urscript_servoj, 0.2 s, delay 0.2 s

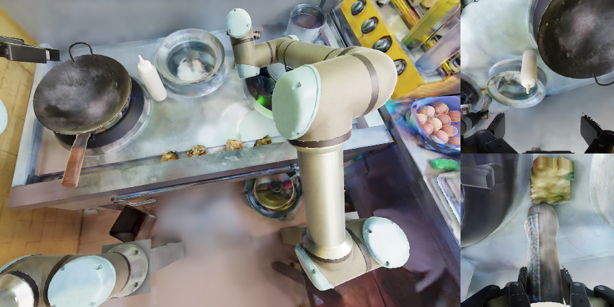R joints 102 -43 76 -165 -111 22, 852 -153 117, 67 -21 -71, 30 96 -1, 41. L joints 83 -109 111 -133 -104 16, 498 380 427, 60 -30 -74, 45 89 0, 88. Camera 74 12 774, 35 -5 -94, -13 -99 0
servoj([1.7740, -0.7441, 1.3300, -2.8829, -1.9320, 0.3792]) # right
rq_move(136) # right
servoj([1.4511, -1.9110, 1.9425, -2.3133, -1.8139, 0.2789]) # left
rq_move(0) # left

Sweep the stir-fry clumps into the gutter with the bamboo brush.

servoj([1.7961, -0.7740, 1.3785, -2.9016, -1.9469, 0.3964]) # right
rq_move(252) # right
